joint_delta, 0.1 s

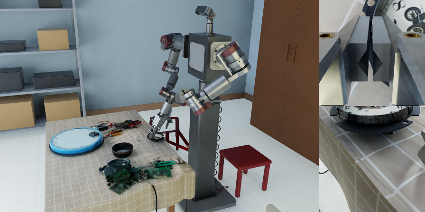R joints 87 -69 -128 -72 -16 -15 32, 233 -124 51, 53 75 -39, 81 -58 0, 74. L joints 35 93 12 -69 -34 50 -50, 339 -10 48, 26 -34 -90, -86 -50 -6, 2. Camera 895 1676 916, -32 -88 -34, -94 34 0

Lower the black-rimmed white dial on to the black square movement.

R500500500500500500500501 L505501500502509498495498
